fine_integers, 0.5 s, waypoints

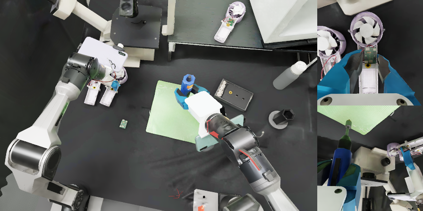R 352 -79 199, 62 37 -70, -53 85 -2, 31. L 428 188 43, 29 -10 -95, -32 -95 0, 18. Camera 58 -14 881, 33 2 -94, 7 -100 0
35240,-7899,19941,-6615,22610,2486,3130,42806,18836,4288,30134,-4946,4704,1807

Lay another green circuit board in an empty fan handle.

35190,-7896,19883,-6633,22620,2454,0,42806,18836,4288,30161,-5108,4590,3307
